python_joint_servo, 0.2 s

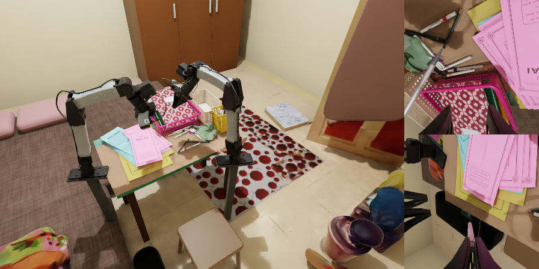R joints 42 97 104 -80 -41 19, 180 -86 276, -28 64 -72, 38 -61 -69, 5. L joints -79 99 109 -78 -11 103, 102 29 252, 25 -33 -91, 5 94 -33, 29. Camera -866 -114 951, 76 -9 -65, -12 -99 0
right.servo_j([0.740, 1.692, 1.819, -1.402, -0.723, 0.331])
right.gripper.move(0.005)
left.servo_j([-1.385, 1.730, 1.902, -1.354, -0.186, 1.803])
left.gripper.move(0.029)

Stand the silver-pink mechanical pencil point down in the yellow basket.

right.servo_j([0.553, 1.616, 1.873, -1.466, -0.573, 0.242])
right.gripper.move(0.001)
left.servo_j([-1.242, 1.677, 1.860, -1.355, -0.140, 1.625])
left.gripper.move(0.030)
